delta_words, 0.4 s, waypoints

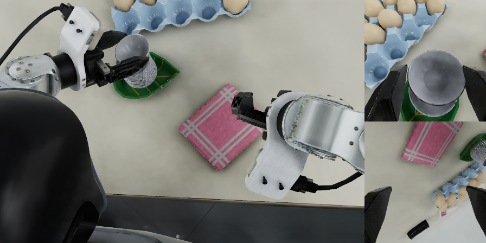R -39 609 265, -37 81 45, -83 -51 24, 79. L -237 637 408, 67 51 54, 63 -1 -78, 56. Camera 727, -22 89 39, 97 24 0

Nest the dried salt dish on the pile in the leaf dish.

R right 1 down 1 tipaway 0 open 2 L left 4 down 5 near 3 tipaway 0 close 11
